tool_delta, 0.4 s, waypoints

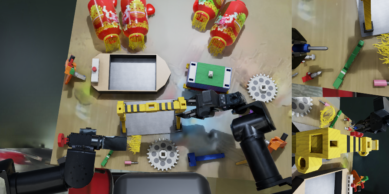R 123 1048 208, -87 49 -6, -6 0 100, 26. L -209 1070 99, -15 98 10, -8 9 -99, 15. Camera 1162, 0 97 24, 100 0 0

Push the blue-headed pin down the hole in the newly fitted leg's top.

R501500502500500500474 L508480438537493534485
